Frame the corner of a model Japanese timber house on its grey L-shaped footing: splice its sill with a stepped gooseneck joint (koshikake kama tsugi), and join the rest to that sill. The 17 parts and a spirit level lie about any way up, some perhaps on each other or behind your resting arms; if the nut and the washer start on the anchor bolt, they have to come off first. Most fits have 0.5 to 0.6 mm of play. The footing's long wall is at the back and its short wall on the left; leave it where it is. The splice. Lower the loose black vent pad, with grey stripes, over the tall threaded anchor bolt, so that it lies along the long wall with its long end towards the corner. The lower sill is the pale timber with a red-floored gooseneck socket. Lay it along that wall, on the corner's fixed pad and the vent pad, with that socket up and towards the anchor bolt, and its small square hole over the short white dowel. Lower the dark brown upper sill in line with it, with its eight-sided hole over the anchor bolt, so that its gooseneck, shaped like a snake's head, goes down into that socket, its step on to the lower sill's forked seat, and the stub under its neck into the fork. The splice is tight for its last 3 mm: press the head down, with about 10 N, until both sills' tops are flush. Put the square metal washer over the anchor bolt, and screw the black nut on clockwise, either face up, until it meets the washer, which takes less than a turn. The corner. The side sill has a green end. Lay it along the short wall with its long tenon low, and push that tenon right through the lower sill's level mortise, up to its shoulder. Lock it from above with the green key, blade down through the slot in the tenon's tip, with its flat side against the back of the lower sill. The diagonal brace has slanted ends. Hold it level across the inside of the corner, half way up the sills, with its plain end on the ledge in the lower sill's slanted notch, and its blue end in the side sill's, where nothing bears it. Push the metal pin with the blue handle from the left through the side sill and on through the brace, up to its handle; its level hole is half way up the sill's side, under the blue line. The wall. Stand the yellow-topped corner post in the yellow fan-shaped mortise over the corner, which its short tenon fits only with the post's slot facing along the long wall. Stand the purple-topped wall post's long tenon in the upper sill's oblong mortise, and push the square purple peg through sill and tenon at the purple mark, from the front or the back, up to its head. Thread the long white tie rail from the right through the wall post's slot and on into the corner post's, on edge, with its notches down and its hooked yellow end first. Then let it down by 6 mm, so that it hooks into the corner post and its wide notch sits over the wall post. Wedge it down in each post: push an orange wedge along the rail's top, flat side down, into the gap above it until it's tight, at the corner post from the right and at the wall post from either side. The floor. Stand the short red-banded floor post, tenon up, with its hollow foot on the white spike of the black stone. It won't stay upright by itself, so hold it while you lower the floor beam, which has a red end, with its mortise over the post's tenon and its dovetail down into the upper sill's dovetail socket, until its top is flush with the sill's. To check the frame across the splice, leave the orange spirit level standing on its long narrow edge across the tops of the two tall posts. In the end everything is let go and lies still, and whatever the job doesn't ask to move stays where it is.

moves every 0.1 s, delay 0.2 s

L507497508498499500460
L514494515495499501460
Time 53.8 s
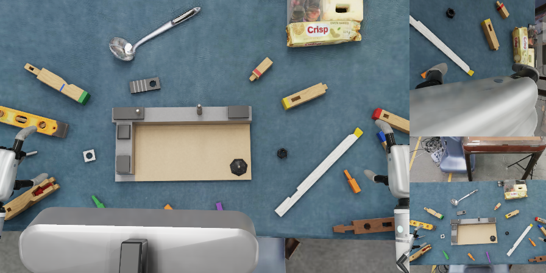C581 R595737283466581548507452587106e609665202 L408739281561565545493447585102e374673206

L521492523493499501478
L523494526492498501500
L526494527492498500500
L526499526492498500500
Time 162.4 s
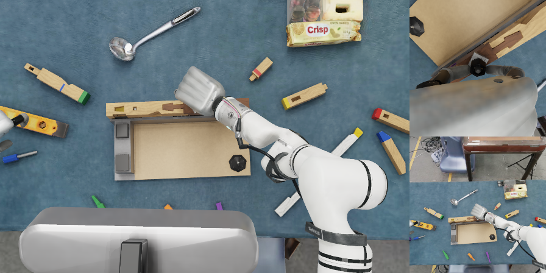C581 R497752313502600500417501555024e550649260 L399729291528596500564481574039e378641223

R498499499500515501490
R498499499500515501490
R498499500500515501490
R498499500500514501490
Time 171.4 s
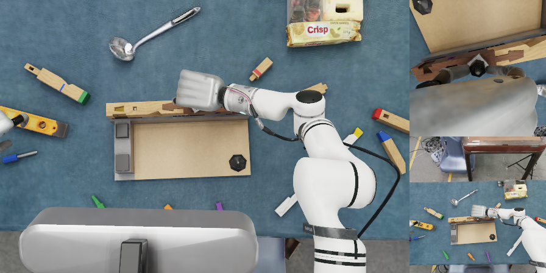C581 R497752313500600500402500518025e551658261 L399729291528596500564481574039e378641223

R501501501499515500490
R501500500499516500490
R501500500499517500490
R501500500498517500490
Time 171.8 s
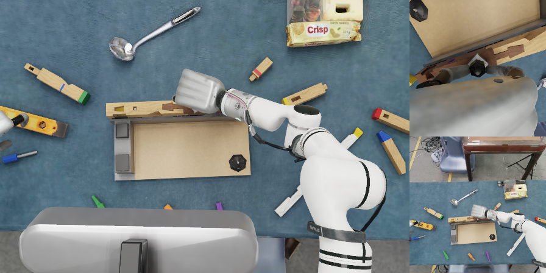C581 R497752313501600501405500532025e553654260 L399729291528596500564481574039e378641223

R502500500498517501490
R502499500498516501490
R502499500498517501490
R502500500499516501490
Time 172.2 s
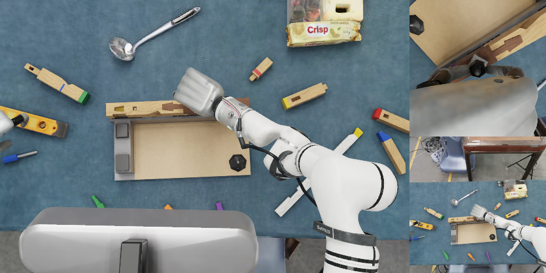C581 R497752313501600501414501552025e554651260 L399729291528596500564481574039e378641223

R502500501499516501490
R502501501500516500490
R502500501500516500490
R502500501500516500490
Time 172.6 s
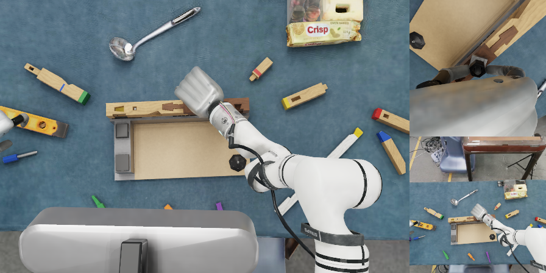C581 R497752313500600499430501571025e546649260 L399729291528596500564481574039e378641223

R502500501500515500490
R502500501500515500490
R502500501500516500490
R502500501501516499490
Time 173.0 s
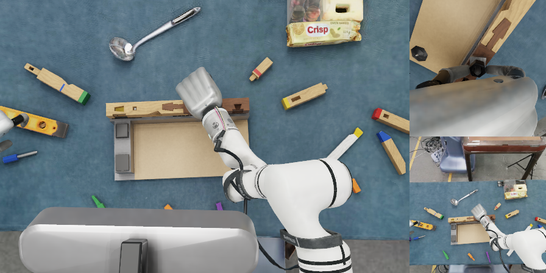C581 R497752312500600499444501583025e537648260 L399729291528596500564481574039e378641223

R502500501501515499490
R502500501500515500490
R502500502500516500490
R502500502501516500490
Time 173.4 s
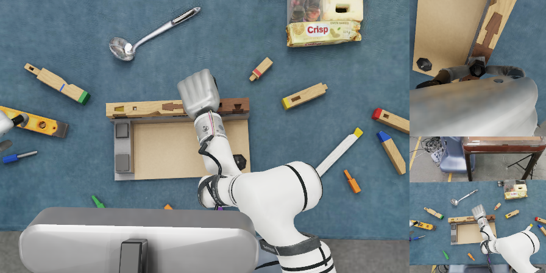C581 R497752312500600499465501594025e527649257 L399729291528596500564481574039e378641223

R502499502501516500490
R502499502501516500490
R502499502501516500490
R502499502501516500490
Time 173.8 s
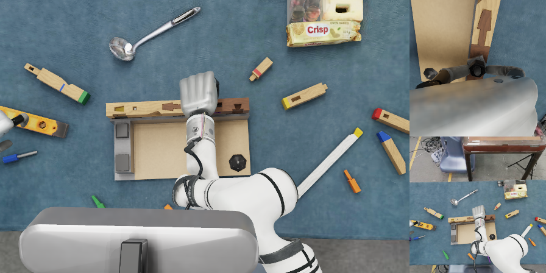C581 R497753312500600499483501598025e520650255 L399729291528596500564481574039e378641223

R502499502501516500490
R502499502501516500490
R502499502501517500490
R502499502501517501490
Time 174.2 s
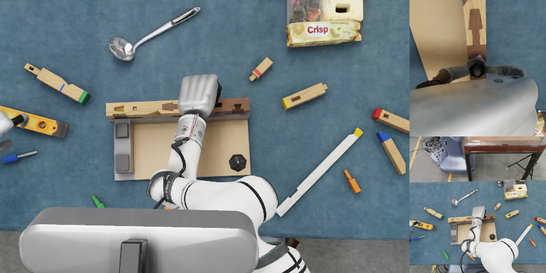C581 R497753312501600499504501600025e514654252 L399729291528596500564481574040e378641223

R502499502501516501490
R502499502501513500490
R502499502501510500490
R502499502501506500490
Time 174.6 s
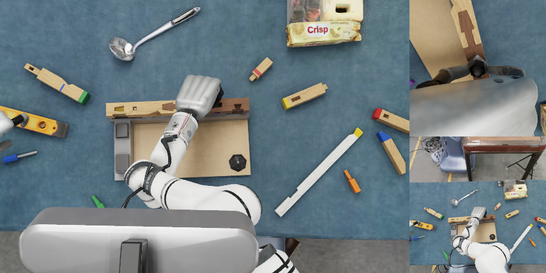C581 R497753312500600498524501597025e510660249 L399729291528596500564481574040e378641223

R502499502
R502499502
R502499502
R502499502
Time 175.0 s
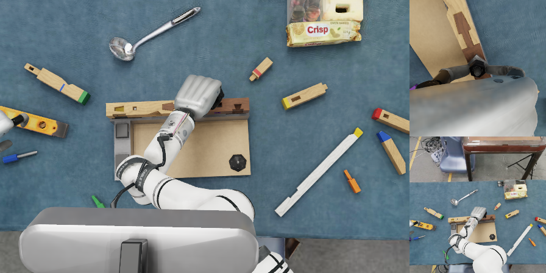C581 R497753312500600499531501595025e508663248 L399729291528596500564481574040e378641223

R502499502
R502499502
R502499502
R502499502501500500514
R502499502501500500513
R502499502500500500512
R502498503
R501497503
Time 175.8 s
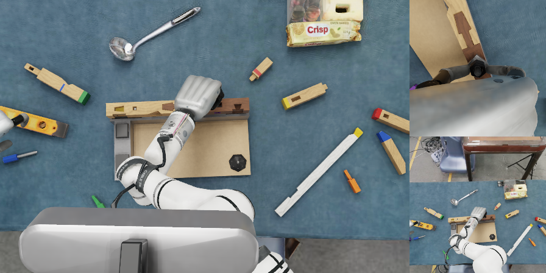C581 R497753312500600499530501595026e508663248 L399729291528596500564481574040e378641223

R500497503
R501495503501501500529
R501493502501501500529
R500495501500496500517
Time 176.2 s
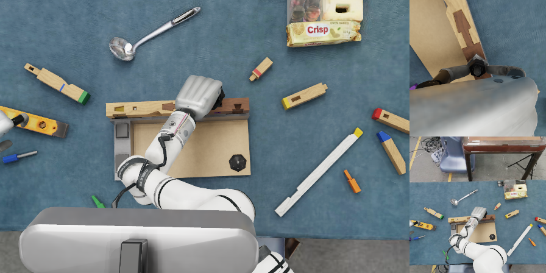C581 R497753313500600499531501595038e508662248 L399729291528596500564481574040e378641223

R499498500500491500505
R500499499500485500500
R501499498499481500500
R502499498499479499500
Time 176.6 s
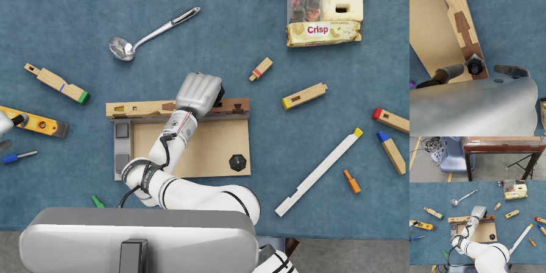C581 R497751313499600500520500598051e511657250 L399729291528596500564481574040e378641223

R502500499499479499500
R502502498499479499500
R502501498499480499500
R502501498499480499500
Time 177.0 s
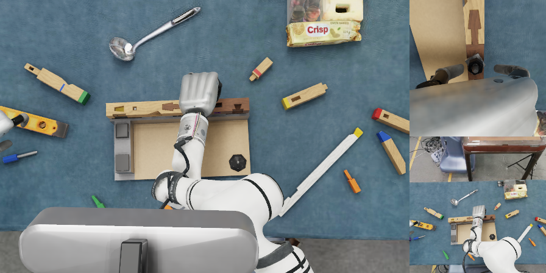C581 R497751313499600500491500600051e519650254 L399729291528596500564481574040e378641223

R501500499499479499500
R502501498499479499500
R502501498500480500500
R502501499500480500500
